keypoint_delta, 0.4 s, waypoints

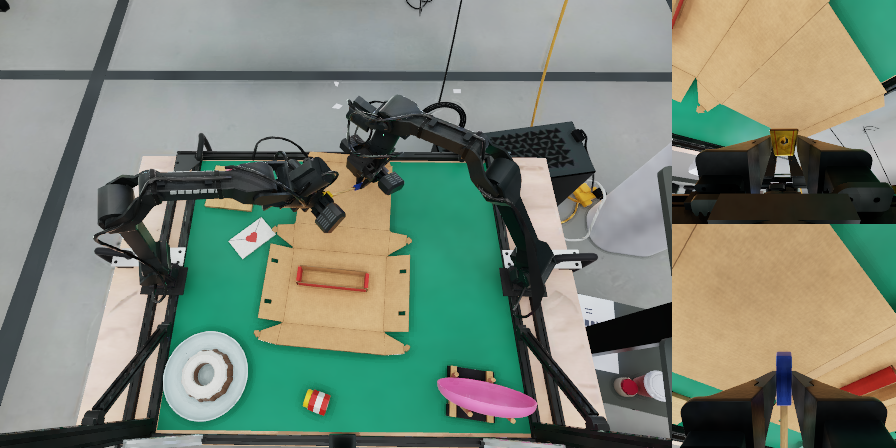R 60 900 512, -32 91 -27, 63 -1 -78, 11. L -33 840 440, 46 81 38, -63 0 77, 24. Camera 1012, -1 91 40, 100 1 0

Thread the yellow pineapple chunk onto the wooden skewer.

R500500500507500491493500509 L504504503503499496495500506
